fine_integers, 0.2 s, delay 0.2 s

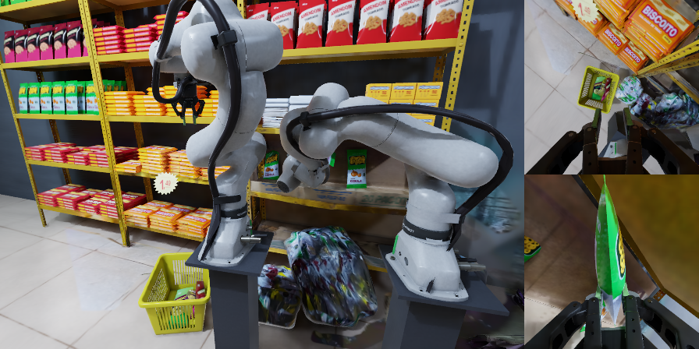R 568 16 751, 87 -43 26, -47 -51 72, 29. L 241 569 944, 25 17 -95, 62 -79 3, 38. Camera -731 19 1032, 93 22 -29, 23 -97 -1
56835,1593,75080,14544,2859,15357,2895,24086,56879,94426,-28663,-9932,-4556,3832

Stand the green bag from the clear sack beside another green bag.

61562,2872,73457,15396,1529,16022,2805,24081,56896,94451,-28661,-9940,-4561,3804
